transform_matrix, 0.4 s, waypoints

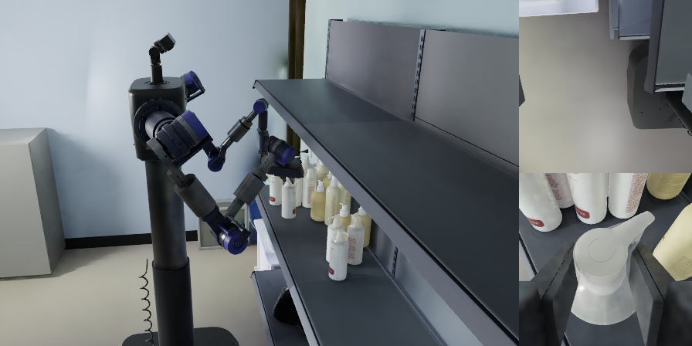R 450 -9 184, 35 62 -71, 87 -49 0, 26. L 408 470 97, -1 -1 -100, -3 -100 1, 90. Camera 85 -1766 870, 13 93 -34, 99 -14 0
right matrix: 0.345 0.872 0.347 0.450 0.616 -0.489 0.618 -0.009 0.708 0.001 -0.706 0.184; gripper: 0.026
left matrix: 0.999 -0.035 -0.014 0.408 -0.035 -0.999 -0.008 0.470 -0.014 0.008 -1.000 0.097; gripper: 0.090

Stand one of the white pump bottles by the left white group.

right matrix: 0.351 0.868 0.352 0.452 0.607 -0.497 0.620 0.025 0.713 -0.004 -0.701 0.186; gripper: 0.000
left matrix: 0.999 -0.035 -0.014 0.408 -0.035 -0.999 -0.008 0.470 -0.014 0.009 -1.000 0.097
